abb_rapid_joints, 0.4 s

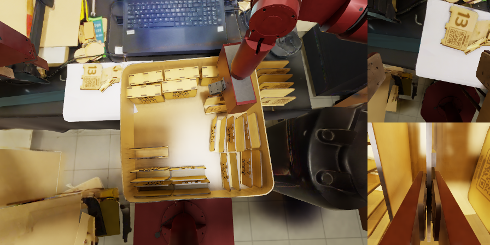R joints 27 87 0 -76 83 88 -24, 537 -120 80, -1 0 -100, 99 14 -1, 3. L joints -20 57 -30 -112 -74 114 -84, 573 370 181, 20 5 -98, 25 -97 0, 74. Base. Head 0 78. Camera 358 1 558, 21 -1 -98, -1 -100 0
T_ROB_R: MoveAbsJ [26.5,87.3,-0.1,-76.4,83.0,88.0,-24.4], vmax, fine, tool0;
T_ROB_R: g_MoveTo 2.6;
T_ROB_L: MoveAbsJ [-20.2,56.9,-30.2,-111.7,-73.6,114.2,-84.0], vmax, fine, tool0;
T_ROB_L: g_MoveTo 74.0;
Set_base [0.0,0.0,0.0];
Set_head [-0.1,77.9];

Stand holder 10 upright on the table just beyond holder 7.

T_ROB_R: MoveAbsJ [27.4,87.3,0.2,-76.7,83.6,88.7,-24.2], vmax, fine, tool0;
T_ROB_R: g_MoveTo 0.0;
